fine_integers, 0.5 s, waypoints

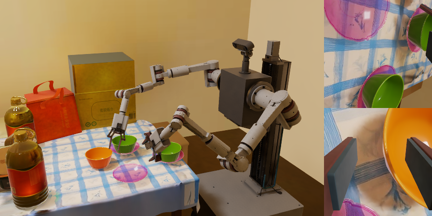R 828 -53 96, 37 42 -83, 92 -31 25, 41. L 725 254 207, 19 -69 -70, 16 -68 71, 78. Base. Camera 1088 1510 905, -31 -89 -34, -94 33 0
82804,-5338,9632,-22980,-17718,-8651,4069,72467,25386,20710,23360,2869,1413,7820,0,0,0

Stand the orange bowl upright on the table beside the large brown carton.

84289,-3971,6999,-22887,-17809,-8649,4202,72467,25388,20710,23358,2863,1428,7820,-1,-1,-1
